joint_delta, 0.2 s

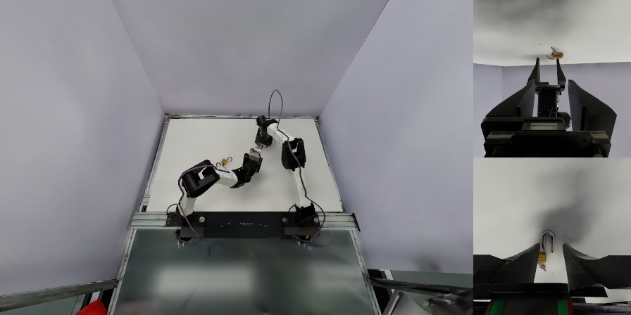R joints 20 144 123 -55 12 36, 493 -139 18, 31 -10 -94, -30 -95 1, 51. L joints -59 113 55 34 -37 -15, 332 -67 82, 89 -33 -31, 34 94 0, 50. Camera -198 40 992, 52 0 -86, 0 -100 1

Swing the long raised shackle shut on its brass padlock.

R500496497502503499499
